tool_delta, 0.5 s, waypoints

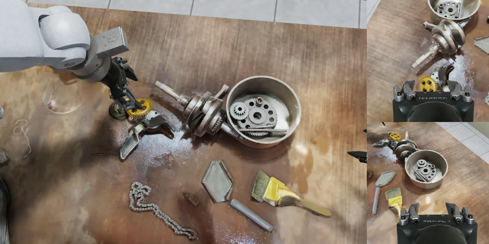R 362 839 271, -44 82 37, 64 0 77, 60. L -103 907 412, 37 93 8, 22 0 -98, 73. Camera 1032, 0 94 35, 100 0 0

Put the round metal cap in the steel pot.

R500500500500500500501 L401479521498498505501
